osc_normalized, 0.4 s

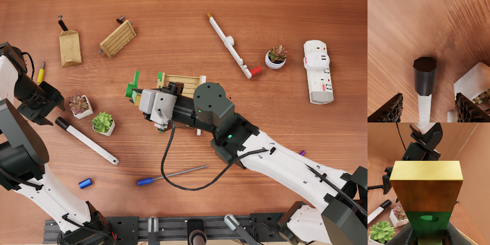R 282 120 265, 37 92 -12, 84 -28 46, 20. L 314 381 59, -15 -16 -98, 80 -60 -2, 44. Camera 27 19 880, 30 0 -95, -3 -100 -1

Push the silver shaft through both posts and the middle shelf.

[0.000, 0.000, 0.000, 0.000, 0.000, 0.000, 1.00, -0.021, 0.007, -0.068, 0.001, 0.001, 0.004, 0.04]
